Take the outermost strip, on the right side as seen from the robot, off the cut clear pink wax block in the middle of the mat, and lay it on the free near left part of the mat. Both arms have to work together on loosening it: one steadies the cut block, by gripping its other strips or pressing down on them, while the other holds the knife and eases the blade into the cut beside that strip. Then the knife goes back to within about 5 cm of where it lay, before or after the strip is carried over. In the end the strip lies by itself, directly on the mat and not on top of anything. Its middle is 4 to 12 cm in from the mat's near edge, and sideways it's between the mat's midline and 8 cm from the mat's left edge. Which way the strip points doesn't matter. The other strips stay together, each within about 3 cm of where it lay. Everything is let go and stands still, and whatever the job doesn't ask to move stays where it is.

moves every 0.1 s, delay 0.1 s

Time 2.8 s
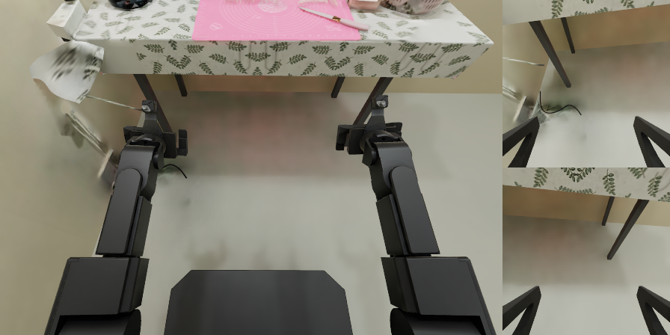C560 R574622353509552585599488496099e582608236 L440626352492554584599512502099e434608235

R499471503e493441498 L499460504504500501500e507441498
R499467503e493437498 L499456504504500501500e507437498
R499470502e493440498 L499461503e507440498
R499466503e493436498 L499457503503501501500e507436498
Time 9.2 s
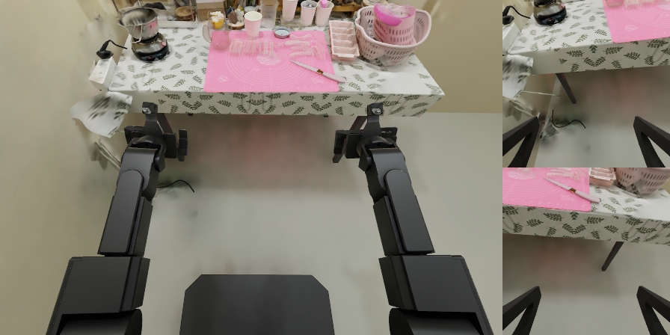C560 R575627354509550586599488497099e582608236 L440626353492549587599513502099e434609235

R497485500e497482500 L499497497497499500500e503482499
R497487500e497485500 L499499497497499499500e503485499
R497490500e497488500 L500502497496499499500e503488499
R497493499 L500506497496499499500e503491499
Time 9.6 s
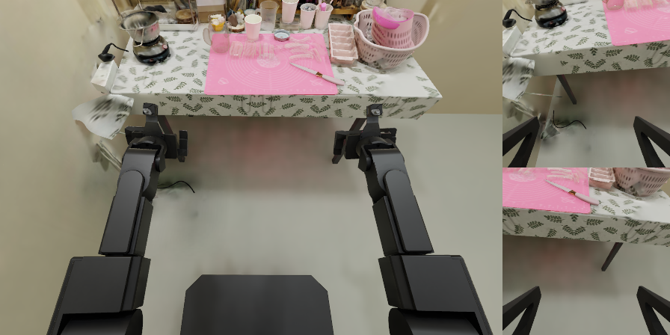C560 R575628354509550586599488497099e581608236 L440626353492548587599513502099e434609234

R497496499 L500508497497499500500
R497498500 L500510497497499500500
R497499500 L501511497497499499500
R497499500 L501511497497499499500
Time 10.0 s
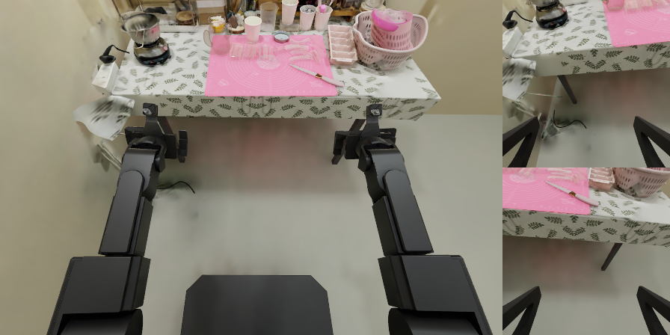C560 R575628354509550586599488497099e581608236 L440627353492549587599513502099e434609234

R497499500 L501511497497499499500
R497499500 L500511498497499500500
R498499500 L500511498497499500500
L500511498497500500500
L500511497497500499500
L500511498497499499500
L499511498497499500500
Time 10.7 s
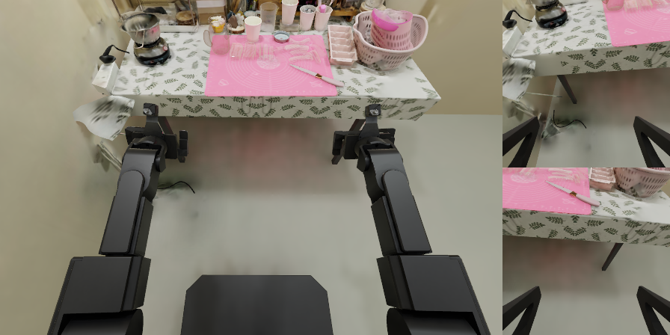C560 R574628354509550586599488497099e581608235 L440627353492549587599513502099e434609235

L500511498
R494500491498495500500 L506511497494505500500
R488501482496489500500 L513512496492511501500
R484502469495484499488 L516509496490516501490
R487502462494481497488 L515506496489520503490
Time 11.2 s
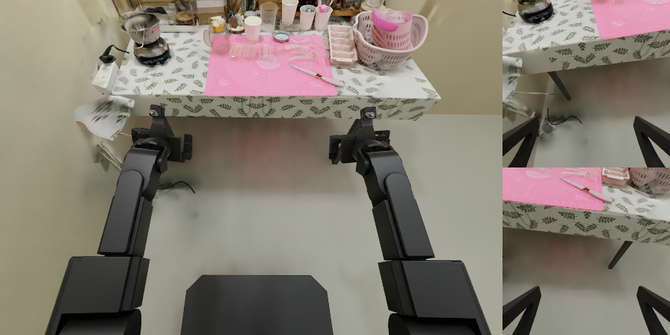C560 R568630348497555584599490511094e584608232 L446630351504557582598512486094e431607236

R484500460493479497485 L516500500490522504488
R481498461493478498493 L518500501489522504494
R479498461494477498488 L519504500488522504489
R480500460493477497492 L518509499487522504494
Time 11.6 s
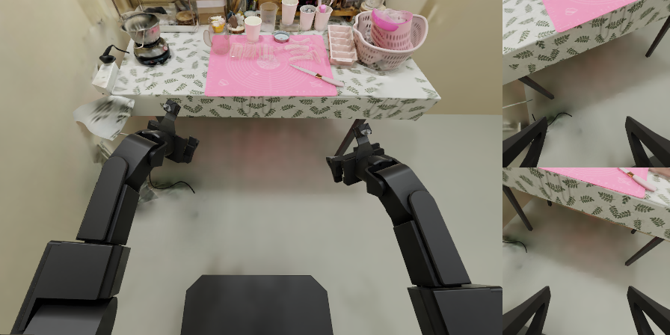C560 R561631335476562575593491537077e593605224 L456628350525566570589512457080e423604242

R480502458492478498487 L515512499486522505490
R479501459493478498492 L514512499487521505494
R480502459493478498487 L513511500487520504489
R480503460493478498492 L513513498486520504493
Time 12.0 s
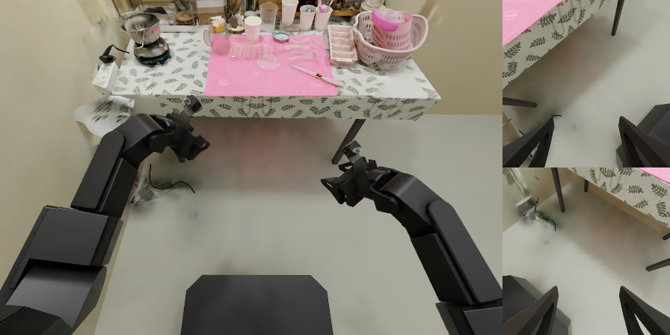C560 R550632318454570555574496567059e603600221 L468629348545578544566505425065e418597256

R484503466494482498491 L508512500488516504493
R487502470494485499500 L505511500490512504500
R493501481496491499500 L498512499492505503500
R500500491499496498500 L495511500495500501500
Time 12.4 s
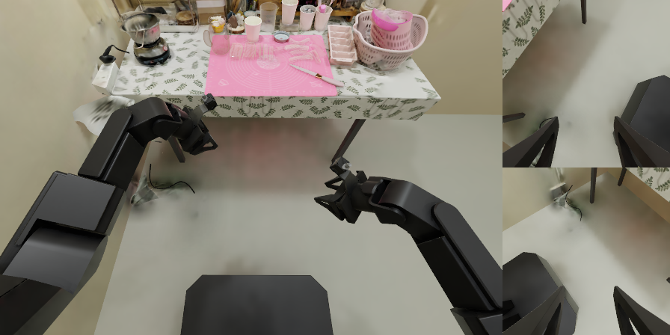C560 R544633308446574540560500580050e608597221 L473630348549583527549500413058e418593265

R502500496 L494509499497499500500
R502500496 L494508499497499501500
R503500496 L494508499497499501500
R503500496 L494507500497499501500
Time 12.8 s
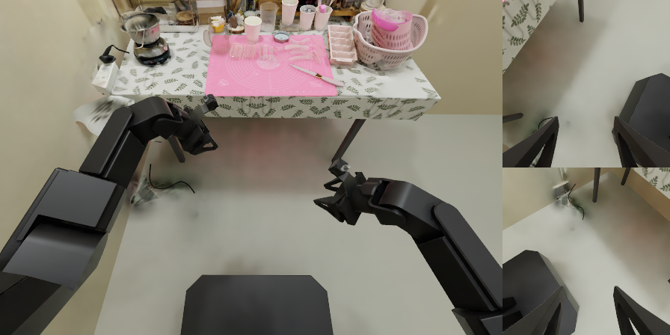C560 R544633308446574541560500580050e608596221 L473630348549583527549499413057e418592266

R503500496 L494508500497498501500
R503500496 L494507500497498501500
R503500496 L494507500497499501500
R502500497 L495506500
R500500497 L495506500
R500500498 L495506500
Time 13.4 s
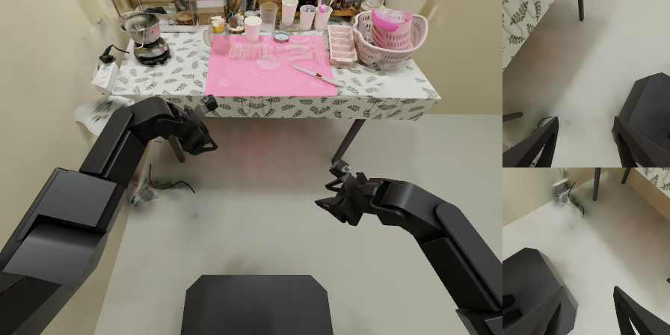C560 R545633307446574540559499581050e609596221 L473630348549583526549499413057e418592266

L495506500
L495506500
L495506500
L495506500
L495504500
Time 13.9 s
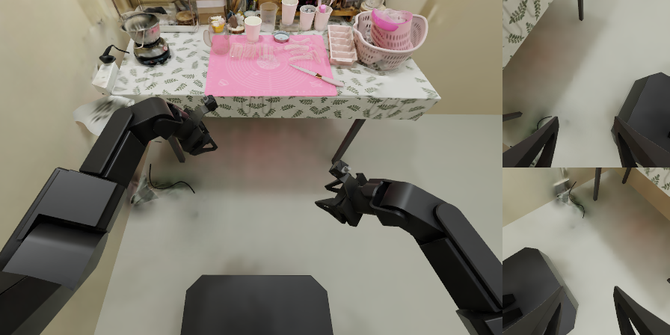C560 R545633307446574540559499581050e609596221 L473631348549584525549498413057e418592266

L497502500
L497500501
L497500501
L497500501
L497501500
L497501500
L498500500
L497500500
L498500500
L498500500
L498500500
L498500500 B504498500
L498500500 B509497500
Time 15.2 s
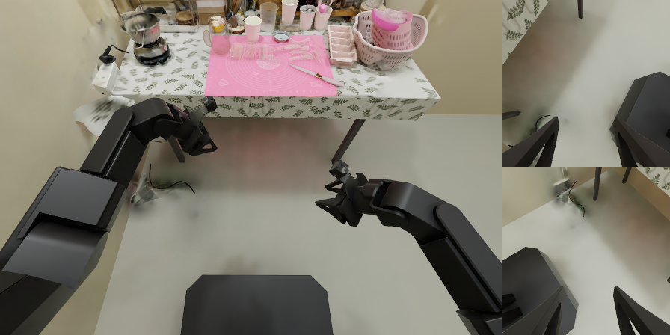C560 R545633307446574540559499581050e609596222 L472632348548584525550497413057e418592267

L498500500 B514495500
L498499500 B518494500
B519493500
B520493500
B519493500
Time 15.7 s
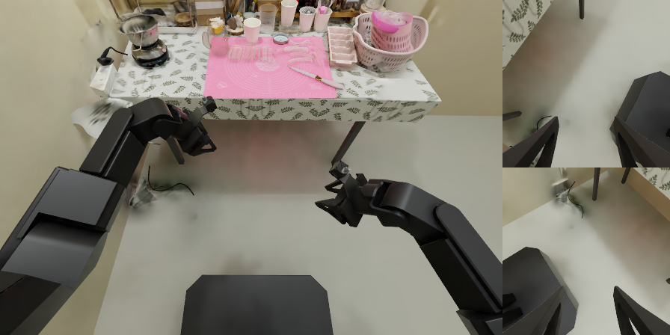C560 R545633307446575539559499581050e609596221 L472632348548584525550497413057e418592267

B519493500
B519493499
B520492500
B520492500
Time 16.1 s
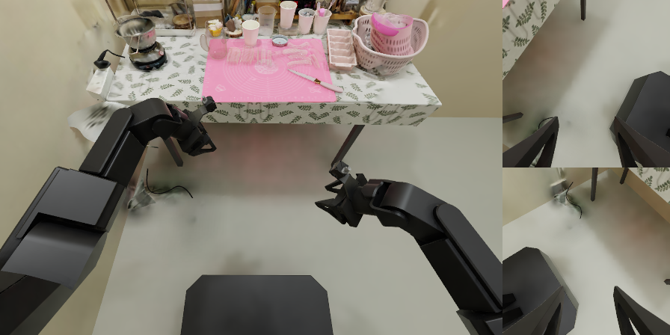C560 R545633307446575539559499581050e609596221 L472632348548584525550497413057e418592267

B520492500
B520492500
B520493500
B519493500
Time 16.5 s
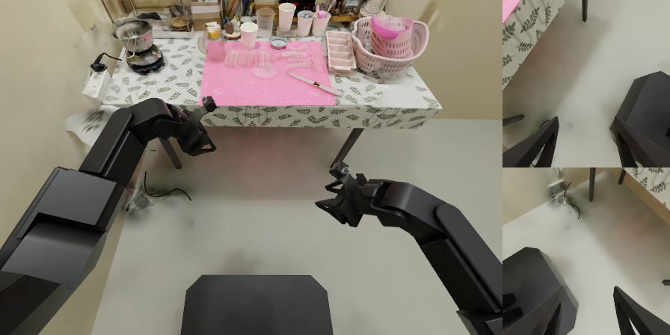C560 R545633307446575539559499581050e609596221 L472632348548584525550497413057e418592267

B519493500
B519493500
B519492500
B520492500
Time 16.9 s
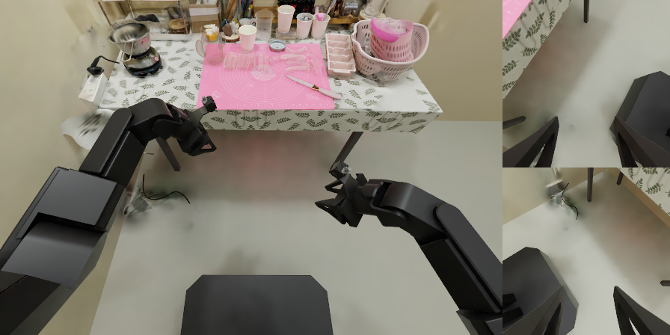C560 R545633307446575539559499581050e609596221 L472632348548584525550497413057e418592267

B520492500
B520492500
B520493499
B519493500
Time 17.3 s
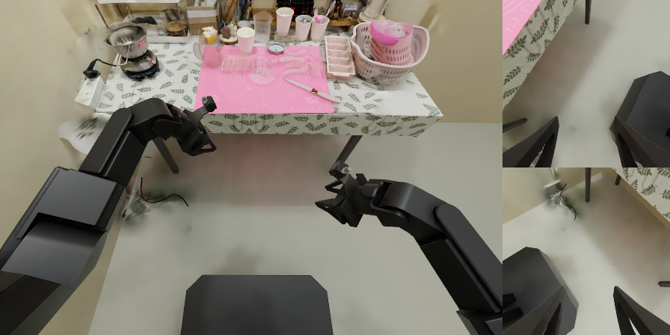C560 R545633307446575539559499581050e609596221 L472632348548584525550497413057e418592267

B519493500
B519493500
B519492500
B520492500
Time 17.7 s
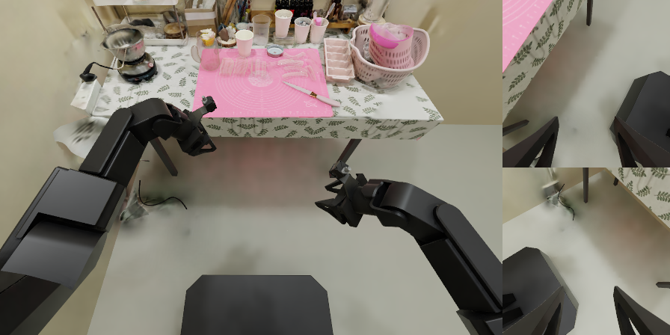C560 R545633307446575539559499581050e609596221 L472632348548584525550497413057e418592267

B520492500
B520493500
B520493500
B519493500
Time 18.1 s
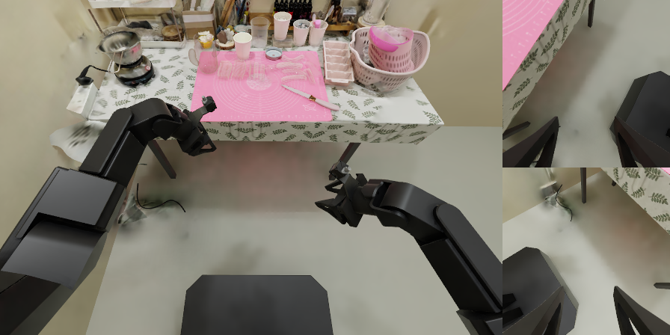C560 R545633307446575539559499581050e609596221 L472632348548584525550497413057e418592267

B519493500
B519492500
B519492500
B520492500
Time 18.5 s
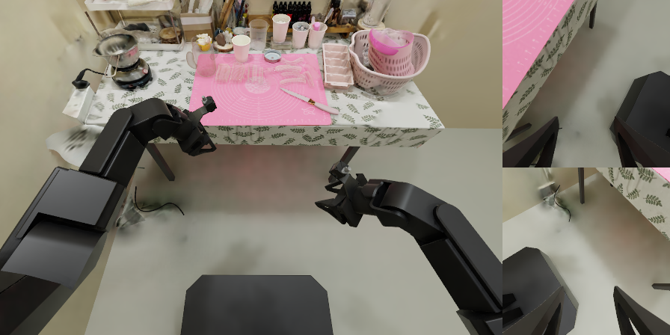C560 R545633307446575539559499581050e609596221 L472632348548584525550497413057e418592267

B520492500
B520493500
B520493500
B519493500
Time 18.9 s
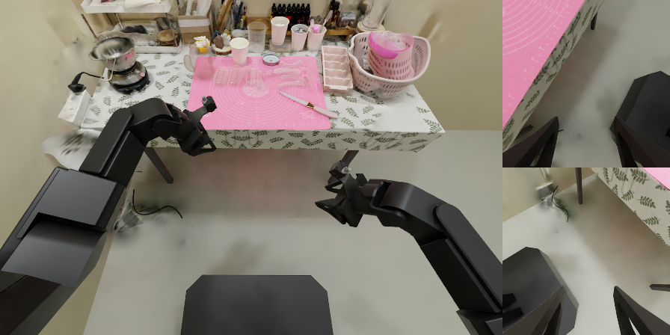C560 R545633307446575539559500581050e609596221 L472632348548584525550497413057e418592267

B519493500
B519492500
B519492500
B520492500
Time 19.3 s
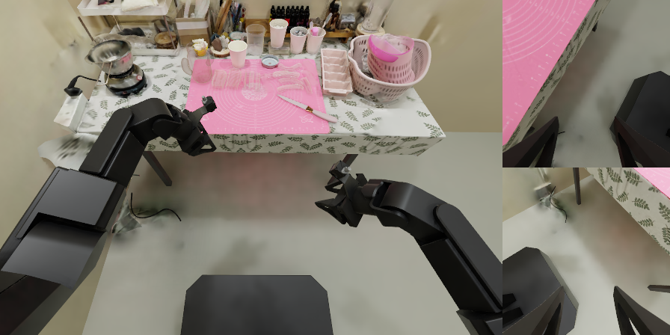C560 R545633307446575539559500581050e609596221 L472632348548584525550497413057e417592267

B520493500
B520493500
B520493500
B520493500
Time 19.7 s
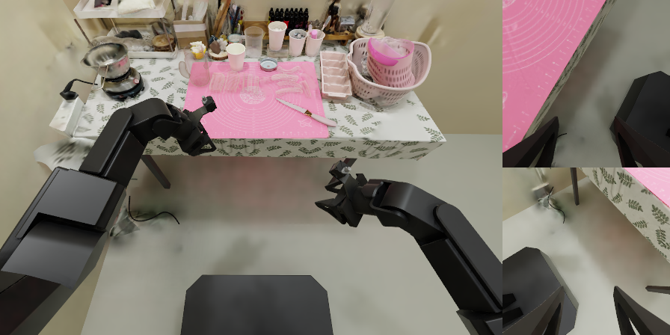C560 R545633307446575539559500581050e609596221 L472632348548584525550497413057e418592267

B519492500
B519492500
B519492500
B519493500
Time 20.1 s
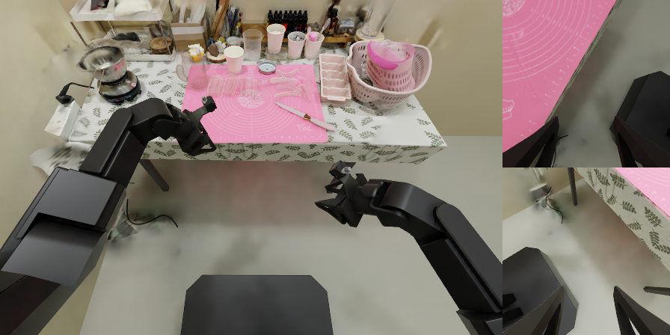C560 R545633307446575539559500581050e609596221 L472632348548584525550497413057e417592267

B520493500
B520493500
B520493500
B520492500
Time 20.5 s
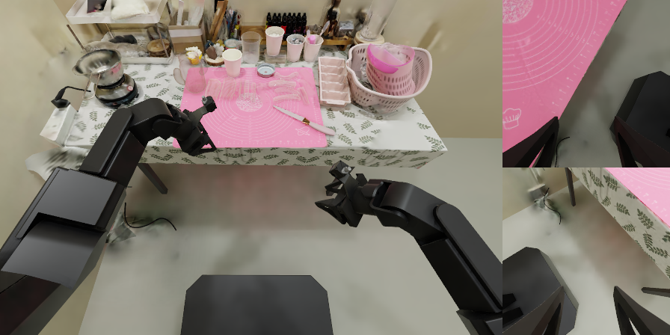C560 R545633307446575539559500581050e609596221 L472632348548584525550497413057e418592267

B519492500
B519492500
B519492500
B519493500
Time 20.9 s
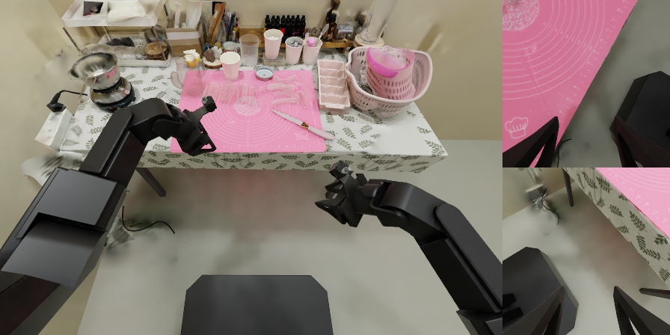C560 R545633307446575539559500581050e609596221 L472632348548584525550497413057e418592267

B520493500
B520493500
B520493500
B520492500
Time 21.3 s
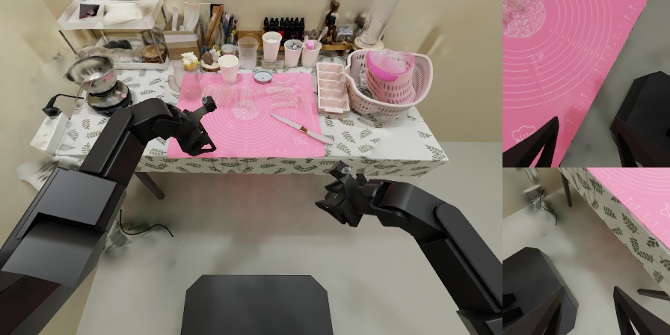C560 R545633307446575539559500581050e609596221 L472632348548584525550497413057e418592267

B519492500
B519492500
B519492500
B519493500
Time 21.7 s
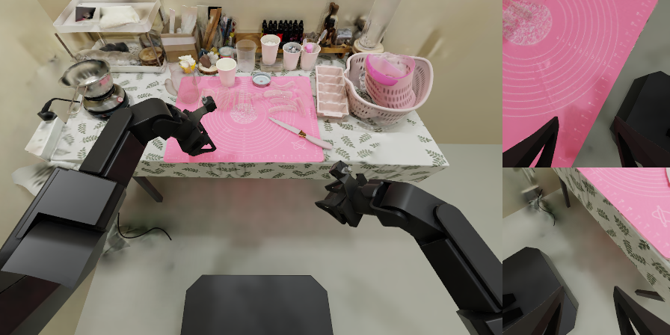C560 R545633307446575539559500581050e609596221 L472632348548584525550497413057e417592267

B520493500
B520493500
B520493500
B520492500
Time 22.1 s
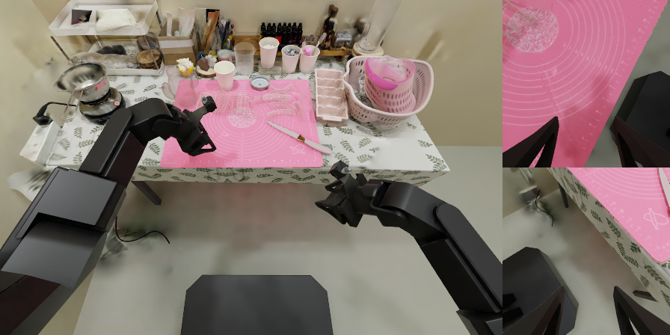C560 R545633307446575539559500581050e609596221 L472632348548584525550497413057e418592267

B519492500
B519492500
B519493500
B519493500
